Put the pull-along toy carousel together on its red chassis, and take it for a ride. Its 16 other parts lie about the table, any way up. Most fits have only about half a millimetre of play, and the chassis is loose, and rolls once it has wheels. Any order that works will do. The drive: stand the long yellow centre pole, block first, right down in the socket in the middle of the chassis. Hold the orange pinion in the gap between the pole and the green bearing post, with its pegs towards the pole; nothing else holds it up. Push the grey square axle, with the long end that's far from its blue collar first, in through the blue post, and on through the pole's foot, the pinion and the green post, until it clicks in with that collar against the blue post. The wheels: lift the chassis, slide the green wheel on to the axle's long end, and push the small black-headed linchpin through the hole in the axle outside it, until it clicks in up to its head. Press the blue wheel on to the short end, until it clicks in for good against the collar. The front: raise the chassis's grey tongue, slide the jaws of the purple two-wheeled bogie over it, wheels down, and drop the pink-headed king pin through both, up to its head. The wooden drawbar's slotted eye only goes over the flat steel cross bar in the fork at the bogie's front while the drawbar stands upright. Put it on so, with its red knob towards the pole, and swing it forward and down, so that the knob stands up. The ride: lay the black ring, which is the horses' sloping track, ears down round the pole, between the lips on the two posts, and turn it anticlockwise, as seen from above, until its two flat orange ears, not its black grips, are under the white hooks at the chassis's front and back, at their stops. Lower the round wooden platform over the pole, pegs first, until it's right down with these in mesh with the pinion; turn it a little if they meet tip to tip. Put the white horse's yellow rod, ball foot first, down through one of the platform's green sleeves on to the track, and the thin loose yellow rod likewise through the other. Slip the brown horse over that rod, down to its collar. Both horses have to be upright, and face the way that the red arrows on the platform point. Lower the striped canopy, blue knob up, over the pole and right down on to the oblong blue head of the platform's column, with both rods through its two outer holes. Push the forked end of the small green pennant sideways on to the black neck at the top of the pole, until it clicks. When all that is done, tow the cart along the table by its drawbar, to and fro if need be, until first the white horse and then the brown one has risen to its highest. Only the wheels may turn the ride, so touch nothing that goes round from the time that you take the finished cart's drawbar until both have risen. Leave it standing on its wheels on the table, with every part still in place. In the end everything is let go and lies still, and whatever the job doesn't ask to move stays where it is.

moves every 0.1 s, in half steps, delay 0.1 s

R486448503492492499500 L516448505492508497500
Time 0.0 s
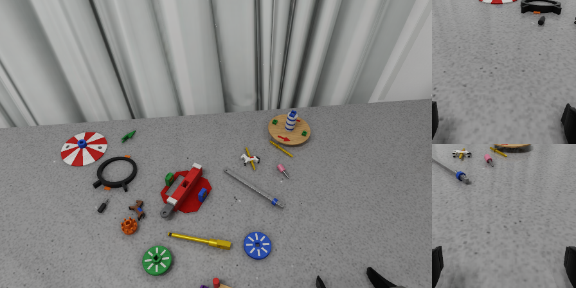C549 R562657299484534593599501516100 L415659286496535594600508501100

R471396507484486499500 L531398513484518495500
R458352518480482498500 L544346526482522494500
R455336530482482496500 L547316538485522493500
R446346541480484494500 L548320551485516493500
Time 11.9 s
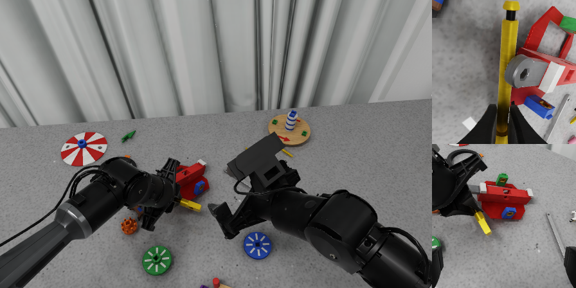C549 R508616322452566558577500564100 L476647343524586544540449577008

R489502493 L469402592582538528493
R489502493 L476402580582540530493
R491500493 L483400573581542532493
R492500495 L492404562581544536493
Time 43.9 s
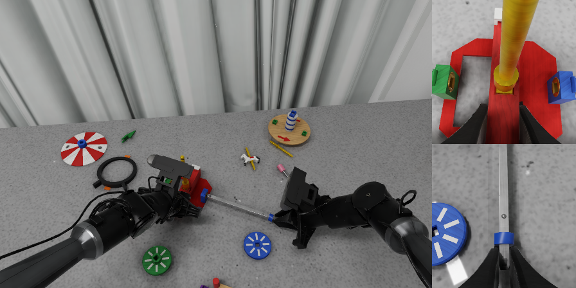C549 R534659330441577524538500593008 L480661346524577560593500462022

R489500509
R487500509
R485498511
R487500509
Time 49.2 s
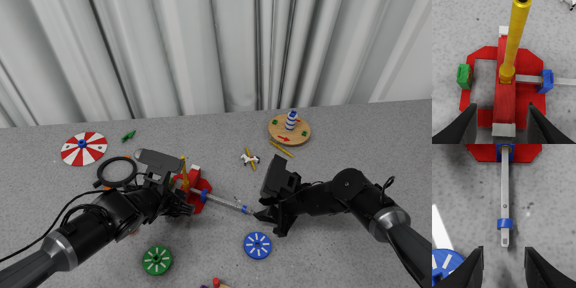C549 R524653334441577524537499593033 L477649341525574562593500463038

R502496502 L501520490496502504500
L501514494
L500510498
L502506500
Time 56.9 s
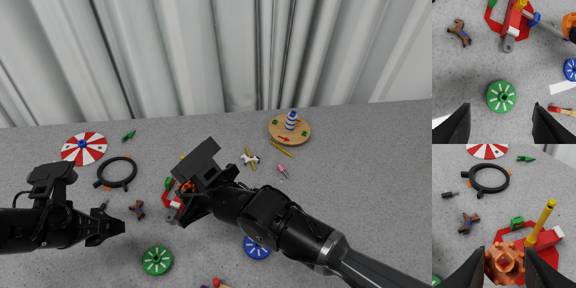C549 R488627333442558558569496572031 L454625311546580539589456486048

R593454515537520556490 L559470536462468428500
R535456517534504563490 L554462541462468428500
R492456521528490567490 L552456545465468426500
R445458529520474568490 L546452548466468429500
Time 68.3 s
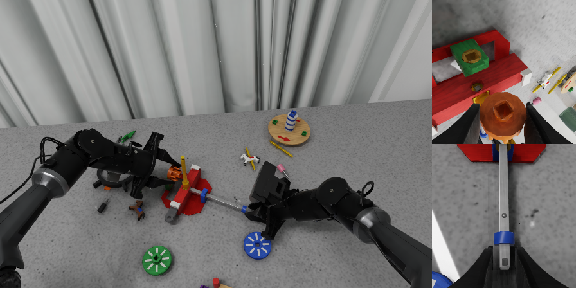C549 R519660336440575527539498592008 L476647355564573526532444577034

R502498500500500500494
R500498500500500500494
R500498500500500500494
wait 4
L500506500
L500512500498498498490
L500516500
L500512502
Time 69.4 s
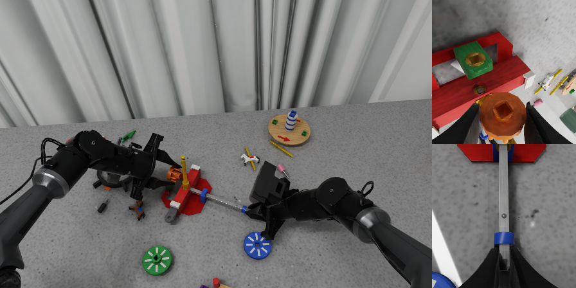C549 R519660336440575527539498592008 L476649355564573525532445577034

L502510502
L502512502
L502516502
L502514502
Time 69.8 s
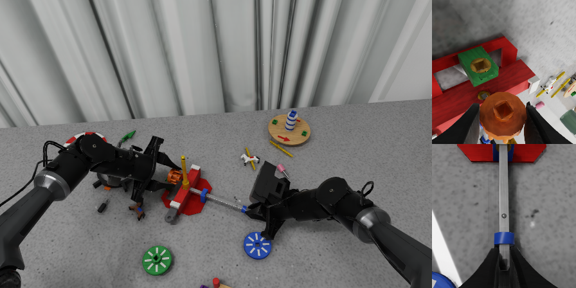C549 R519660336440575527539498592008 L476651355564573526532445577034

L502516502
L502520502
L502522502
L502520502
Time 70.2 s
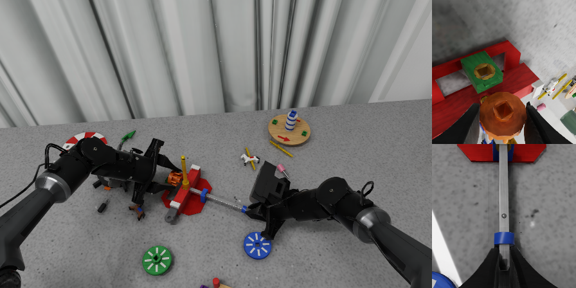C549 R519660336440575527539498592008 L476652355564572526532444577034

L502522502
L502524502
L500526502
L502522502
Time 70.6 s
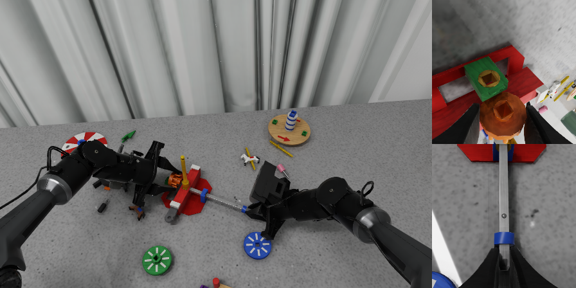C549 R519660336440575527539498592008 L476654355564572527531444577034

L502522502
L500524502
L500526500
L500526500
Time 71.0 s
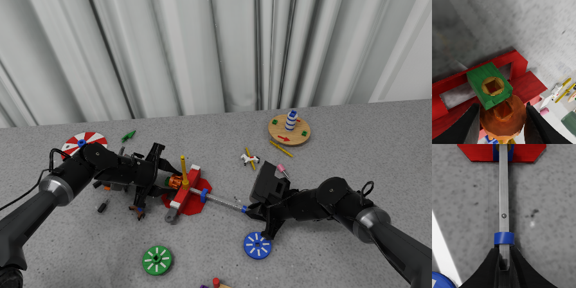C549 R519660336440575527539498592008 L476657355564572527531444576034

L500520500
L500514502
L500512502
L500510500
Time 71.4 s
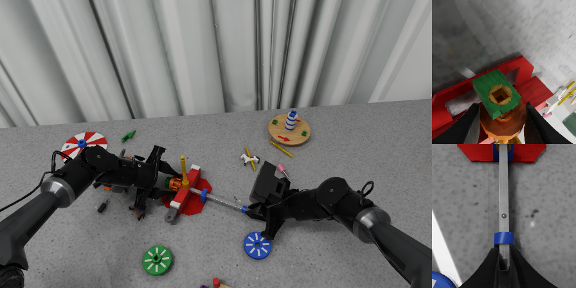C549 R519660336440575527539498592008 L476658355564572527531444577034

L500510500
L500510500
L500508500
L500506500
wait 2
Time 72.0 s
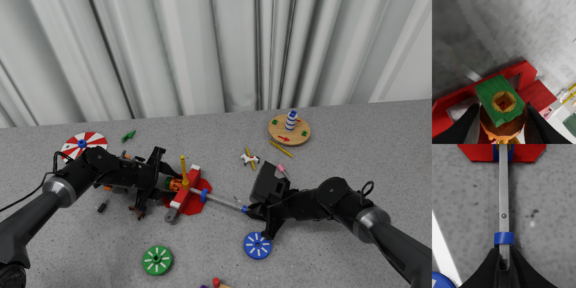C549 R519660336440575527539498592008 L476659355564572526531444577034

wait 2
R502498500498500498493 L500500498500500502490
R502496500497498494494
R502496500496498496494
hold
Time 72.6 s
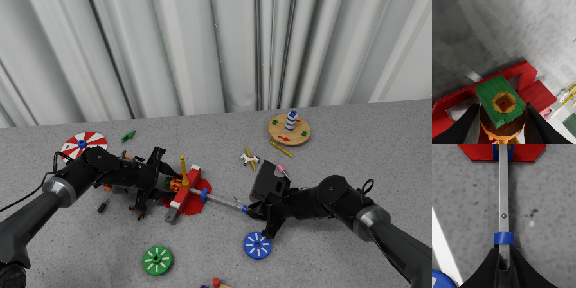C549 R520660336441576526538498593008 L476659355564572526531444577034

hold
hold
hold
hold
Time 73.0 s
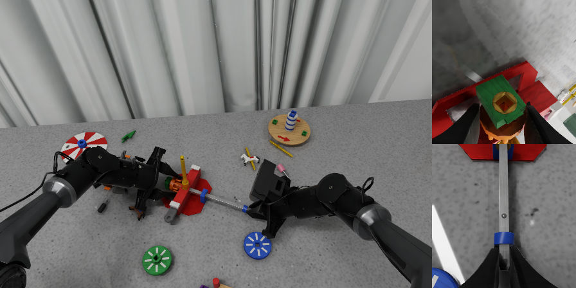C549 R520659336441577525538499593008 L476659355564572526531445577034

hold
hold
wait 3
L500498500502500500508
L502498498
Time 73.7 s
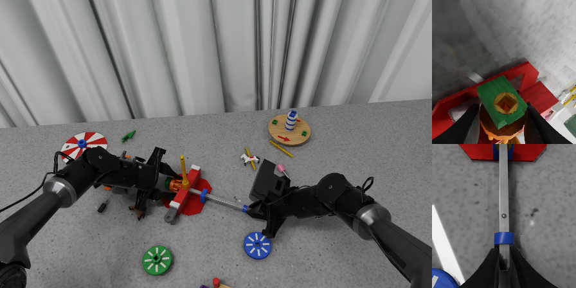C549 R520659336441577525538499593008 L476660355564573526532445577034

hold
hold
hold
hold
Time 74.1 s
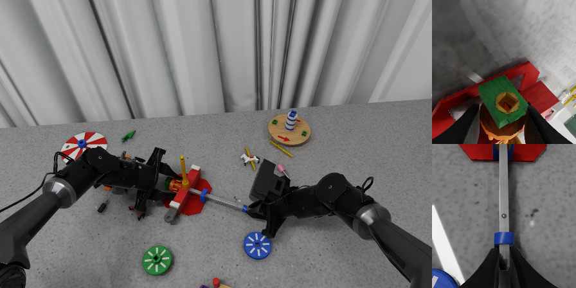C549 R520659336441577525538499593008 L476660355564573526531445577034

hold
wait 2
R494500503
R488500503500502500494
R486500505
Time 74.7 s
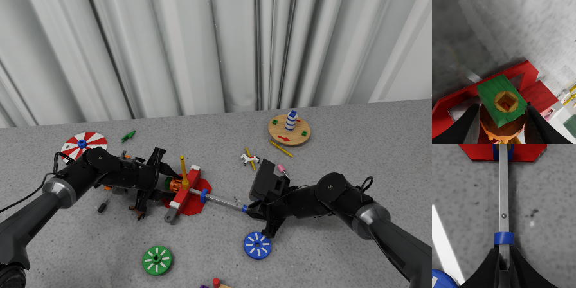C549 R519660336441577525537499593008 L476659355564573526531445577034

R485500507
R485500509
R485500509
R489500507
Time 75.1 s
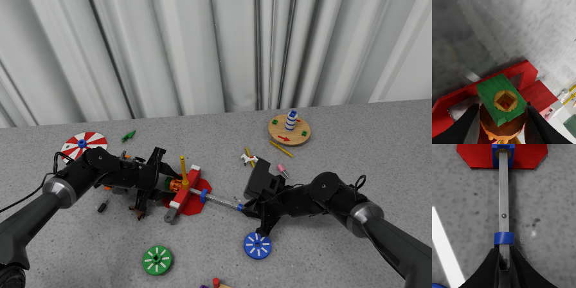C549 R517660337441577525538500592008 L476659355564573527531444577034

R489498507
R489498507
R487498509
R491498507
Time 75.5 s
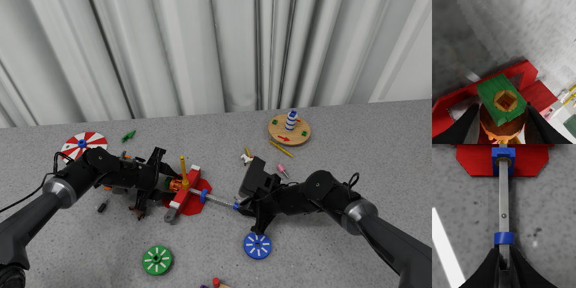C549 R514660338441577524538500592008 L476659355564573527531444577034

R489500507
R487498507
R485498507
R489500505
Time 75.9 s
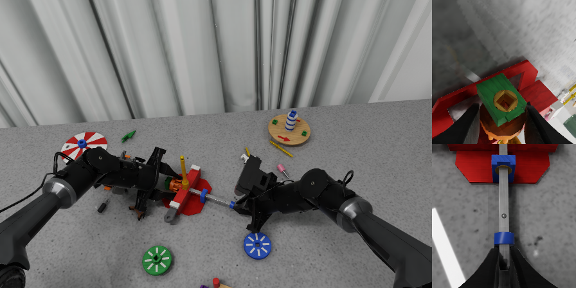C549 R512660339441577524538500592008 L476659355563573527531444577034

R487500505
R485500507
R481500506
R486500505
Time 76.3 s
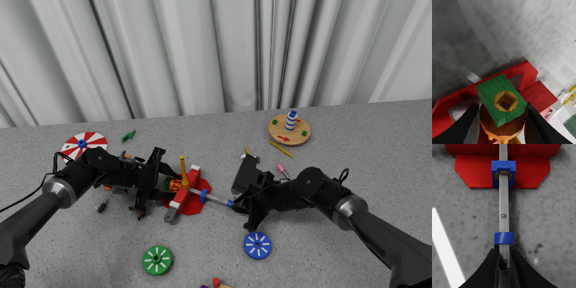C549 R511660340441577524538500592008 L475659355563573527531444577034

R483500506 L504500498
R481500506 L506498497
R477498508 L504500496
R486498505 L504500496
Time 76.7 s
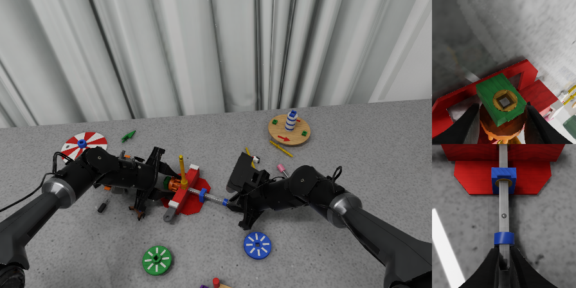C549 R508660341441577524538500592008 L475659355563573527531444577034

R487498505 L502500498
R487498505
R483498506
R487498505
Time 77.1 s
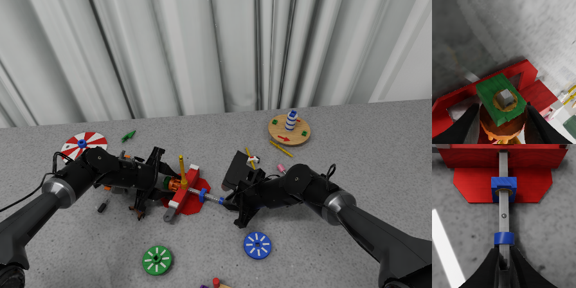C549 R506660342441577524538501592008 L475659355563573527531444577034

R487498505
R486498505
R483498506
R487498505
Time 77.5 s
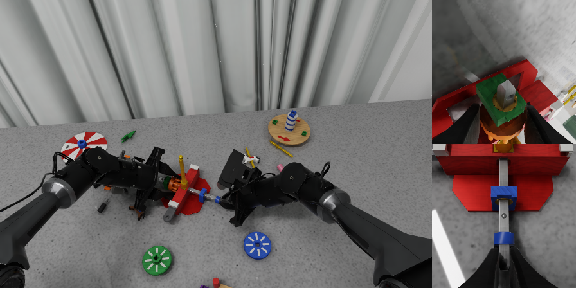C549 R504660343441577524538501592008 L475659355563573527531444577034

R487498505
R485498507
R483498506
R487498505
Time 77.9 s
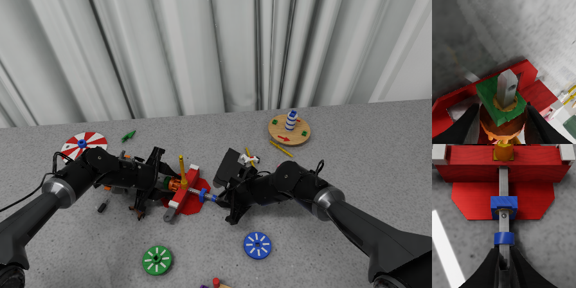C549 R502660343441577524538501592008 L475659355563573527531444577034

R494498503
R496498502
hold
hold
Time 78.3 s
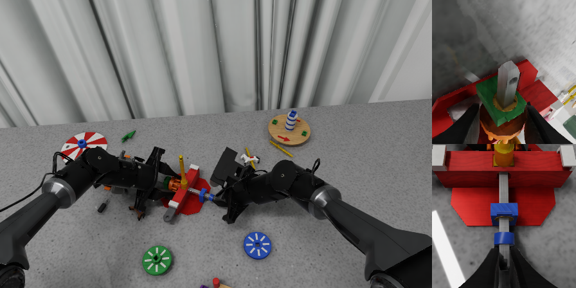C549 R501660344441577524538501592008 L475659355563573527531444577034

hold
hold
hold
hold
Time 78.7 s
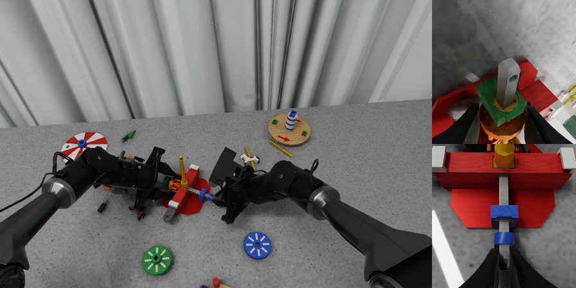C549 R500660344441577524538500592008 L475659355563573527531444577034

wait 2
R498500502 L507498495498502500500
R494498503 L511498491498504500500
R489498505 L515498489
R487500507 L517498486496506498500
R487500509 L515498487496506498500
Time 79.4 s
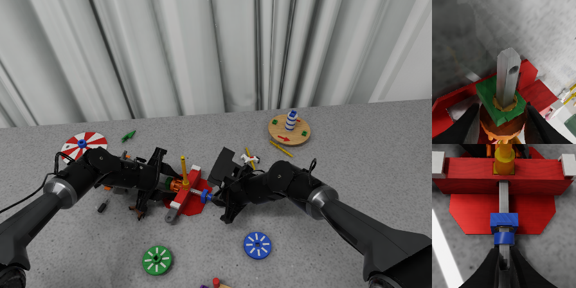C549 R499660344442578525538499592008 L477659354564573526532444577034

R485496509 L515498485496506498500
R483494506502500504494 L520498482494508497500
R479492506501500506494 L524498478494508497500
R477490506501500506494 L528498475494510495500
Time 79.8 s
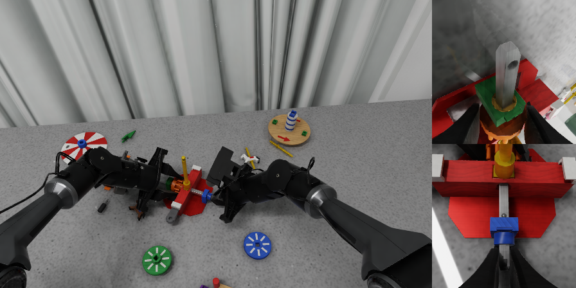C549 R500659345443578524538499593008 L477659354564573526532444577034

R475490508501502508494 L531496471492510495500
R473486508503502508494 L533496467492512495500
R469484507503502508494 L538496463490512495500
R467482507503502510494 L542496460491514493500
R465480509505502511494 L546496456491516493500
R463478509505500511494 L548496454489516493500
R463478509505502511494 L548496454489516493500
R463478509505502511494 L548496454489516493500
R463478509505502513494 L548496454489516493500
R463478509505500511494 L548496454489516493500
R463480509505500511494 L548496454489516493500
R463478509505502511494 L548496454491516493500
R463478509505502511494 L548496454491516493500
R463478509505502511494 L548496454489516493500
R486490505503500506494 L518498484496506498500
R506502503500500500494 L489500511504496504500
R504502502 L491500509504498502514
L495500506504498502512
L491500505502498502505
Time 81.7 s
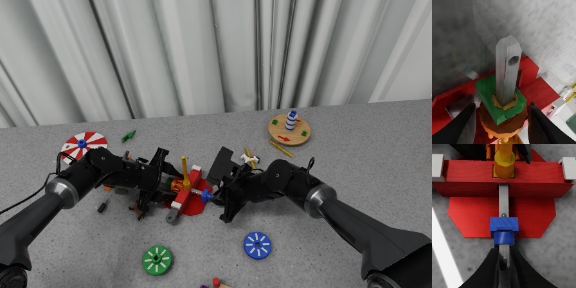C549 R499660345443578524538499593008 L478659353564573525533444576046

L485500511
L481500512
L481500512
L454468500
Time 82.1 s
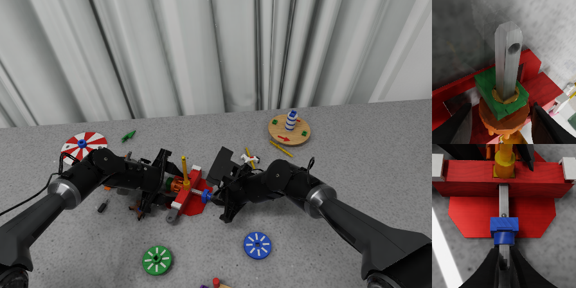C549 R499660345442578524537499593008 L479659353564573525534444576046

L427436485
L389420506518486520500
L365424528533476537500
R502500500502500504494 L349430542544468548539
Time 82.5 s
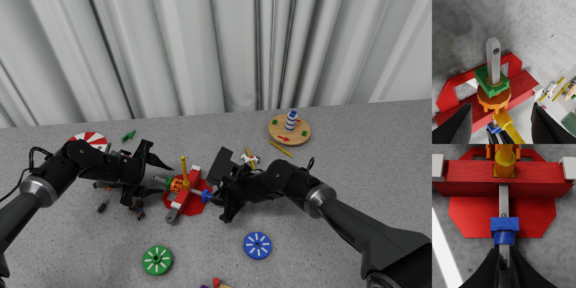C549 R499660345442578524537499593008 L467649354559574532533441574046

R502502500503500508494 L341428547552462551539
R504504498505500511494 L340416539558462550524
R504504498505502513494 L340402533562464550505
R502502498503502508494 L349388522567470552500
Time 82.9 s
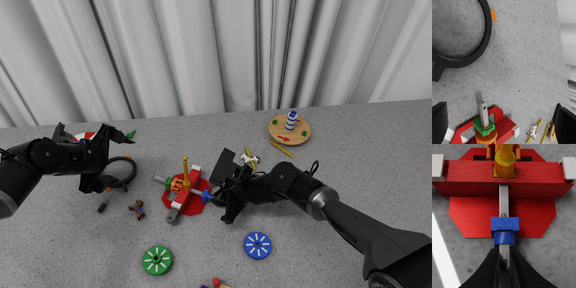C549 R499660345438574526537499593008 L441635359528573563538432562084

L358376515571474555500
L377366501573482557500
L394356490575488559500
L424356477576500563500
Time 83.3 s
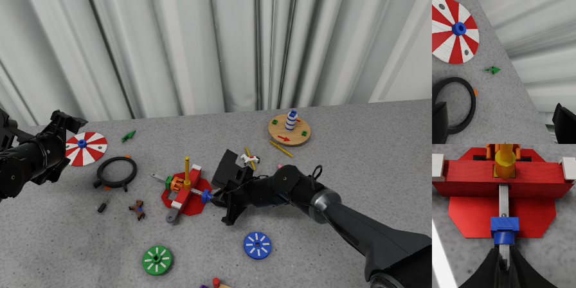C549 R499660345437573527537498593008 L420617357502552586551426544084

L449356467576508565500
L484372456570520569500
L513386447566526570500
L548416440557538574500
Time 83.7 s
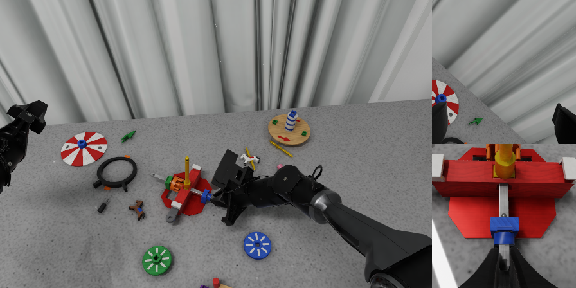C549 R499660345437573527538499593008 L413600350495523597571432520084

L570440436551546577500
L601484433539556574500
L619522431529562575500
L627566429516566570500
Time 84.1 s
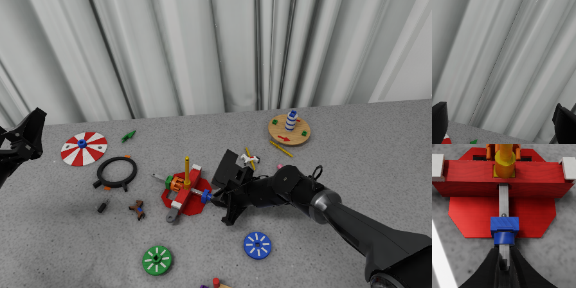C549 R499660344437573527538499593008 L424590336516496599593468483084

L627598429506568567500
L619626431494566562500
L609644432487566555500
L592656434479564548500
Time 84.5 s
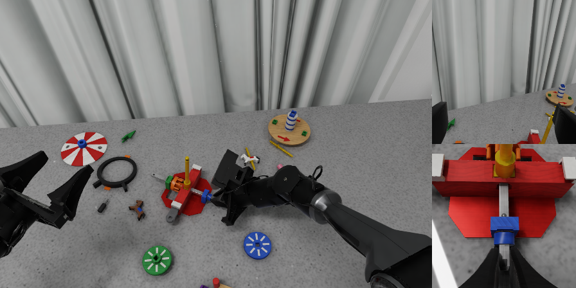C549 R499660344437573527538498593008 L441603324546504589589498454084

L582664435476562542500
L568666442473558536500
L559668449467556529500
L550656458468550523500
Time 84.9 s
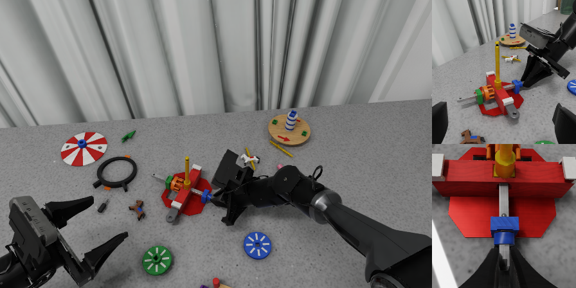C549 R499660344437573527538499593008 L453626312569526567567513427084

L545644466468546517500
L536624477473538510500
L532608485473530506500
L527586488478524502500
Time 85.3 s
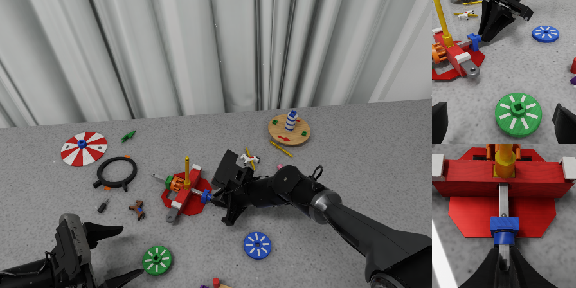C549 R499660344437573527538499593008 L459646308577543547547511412084

L523572490480518498500
L517548492484512497500
L515530491488508495500
L513518491489506493500
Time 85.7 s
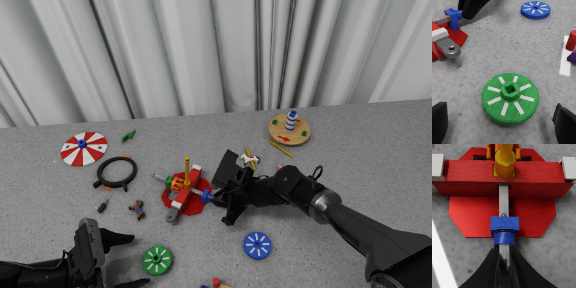C549 R499660344437573527538499593008 L461655307579548538540508408084

L511516493489504493500
L509516493489504493500
L509514493489504491500
L509510493493504493500
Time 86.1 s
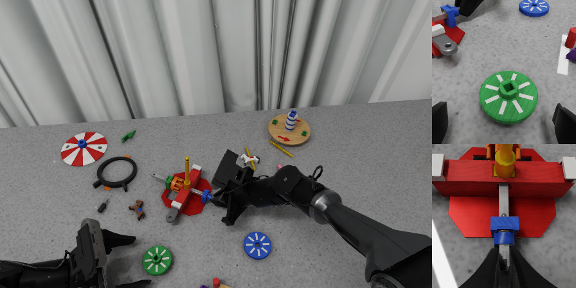C549 R499660344437573527538499593008 L461657307580549536539505408084

L507504493495502493500
L505502494
L503500494
hold
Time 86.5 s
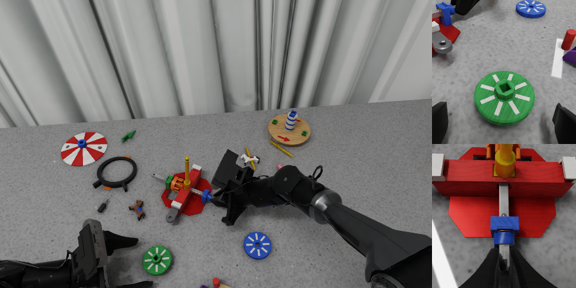C549 R499660344437573527538499593008 L462657307581547535538503408084

hold
hold
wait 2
L512508505500502502500
L525516510
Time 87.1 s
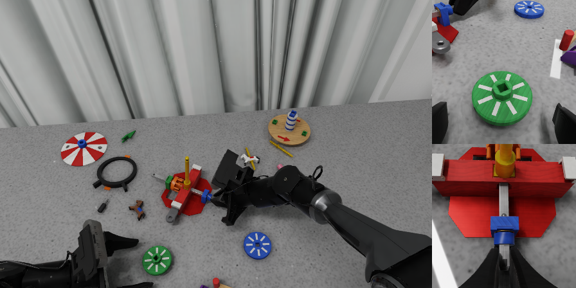C549 R499660344437573527538499593008 L462657306581547534538502407084

L531520517498502504500
L530520523
L526514524501500506500
L522508524
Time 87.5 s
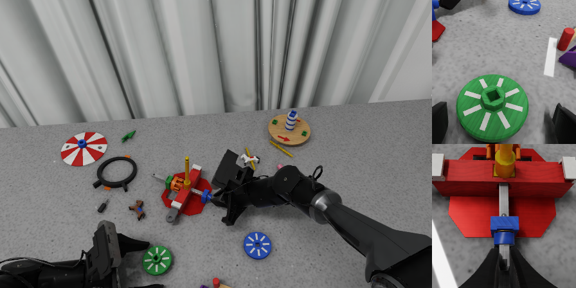C549 R499660344437573527538499593008 L468661307582549530536498407084

L514504521
L508502517
L505498514
L503494512
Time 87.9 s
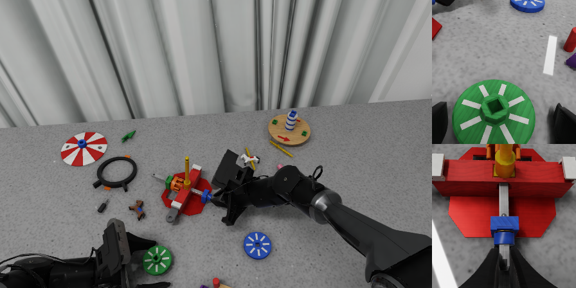C549 R499660344437573527538499593008 L470663308581550530536498407084

L501494512
L499492512
L499492512
L499492512
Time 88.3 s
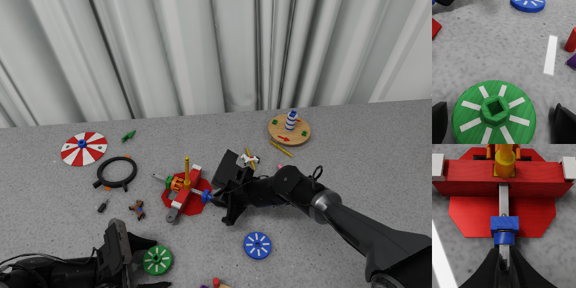C549 R499660344437573527538499593008 L470663308581550531536498407084

L499494508
L500496504
hold
hold
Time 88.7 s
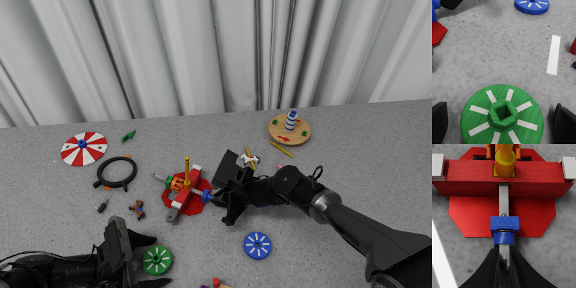C549 R499660344437573527538499593008 L470662310581550532537500407084

hold
L500500498500500500460
L500500498500500500460
L500500498500500500460
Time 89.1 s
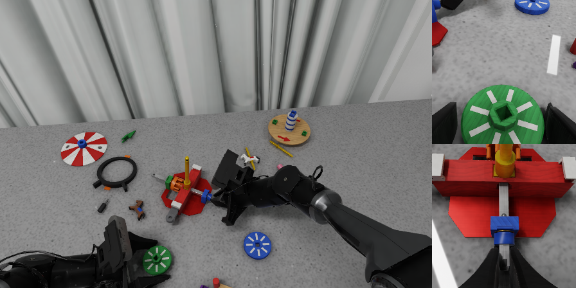C549 R499660344437573527538499593008 L470662310581550532536500407065

L500500498500500500460
L500500498500500500460
L500500500498500500460
hold
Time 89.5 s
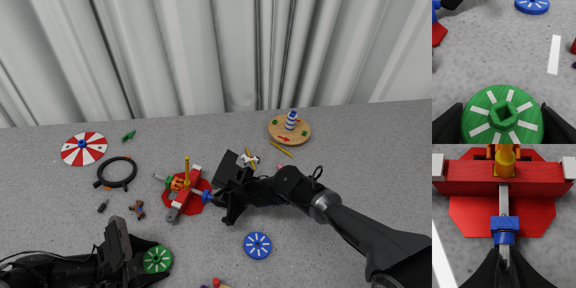C549 R499660344437573527538499593008 L470662310581550532536500407060

hold
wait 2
L500470500
L500440500
L520406520503476490490
